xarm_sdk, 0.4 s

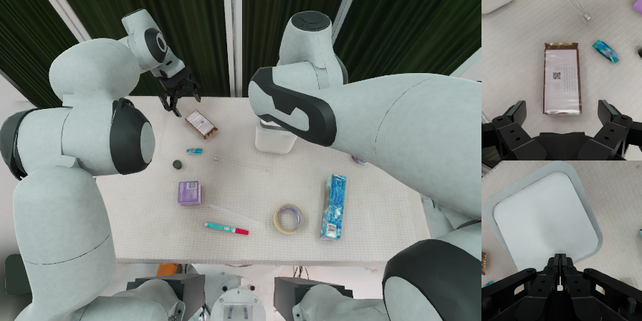R 522 -110 212, 0 1 -100, -55 -84 -1, 1. L 642 204 76, -33 -35 -88, -74 68 1, 85. Camera 112 0 865, 38 1 -92, 3 -100 0
right.set_servo_cartesian([522.1, -110.1, 211.7, -179.7, 0.2, -33.1])
right.set_gripper_position(14)
left.set_servo_cartesian([642.0, 204.0, 75.5, 179.5, -28.7, -132.3])
left.set_gripper_position(850)

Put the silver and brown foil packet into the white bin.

right.set_servo_cartesian([482.1, -184.9, 282.3, -168.4, 1.9, -32.5])
right.set_gripper_position(0)
left.set_servo_cartesian([631.6, 191.3, 26.0, 179.9, -28.3, -131.8])
